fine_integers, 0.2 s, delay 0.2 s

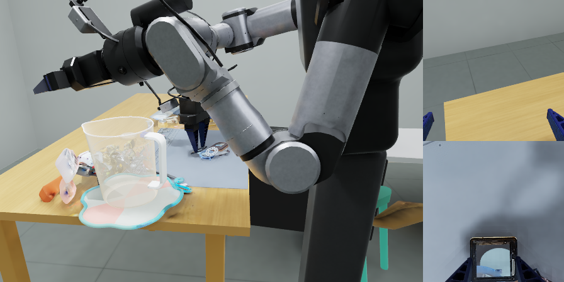R 330 -53 24, 0 0 -100, -21 -98 0, 39. L 534 221 240, 95 -14 -27, -15 -99 -2, 103. Camera 111 752 346, 21 -92 -34, -98 -22 0
32950,-5284,2431,-31209,3352,23,3931,53450,22125,24003,24387,-2015,18461,10340

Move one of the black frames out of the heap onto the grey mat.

31168,-8127,6510,-31184,3360,-18,2944,53450,22125,24003,24387,-2015,18461,10340
